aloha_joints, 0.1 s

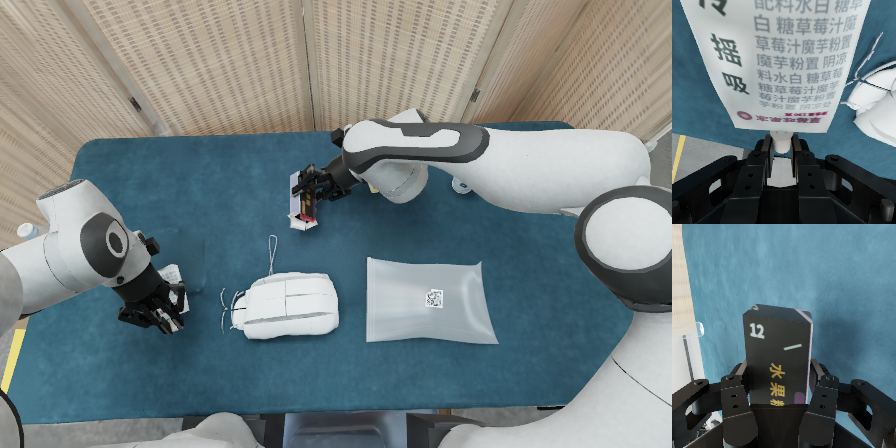R joints -28 54 54 -112 18 149 -56, 545 112 80, -16 75 -64, 5 -64 -77, 49. L joints 7 -5 20 -155 0 118 -48, 232 358 101, -47 -26 -85, 48 -88 1, 15. Camera 126 7 872, 40 3 -92, 4 -100 -2
[0.122, -0.087, 0.345, -2.709, 0.002, 2.067, -0.830, 0.18, -0.484, 0.949, 0.947, -1.948, 0.309, 2.599, -0.980, 0.58]

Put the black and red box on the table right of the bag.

[0.094, -0.105, 0.321, -2.730, -0.008, 2.072, -0.844, 0.00, -0.501, 0.936, 0.955, -1.962, 0.313, 2.593, -0.983, 0.57]
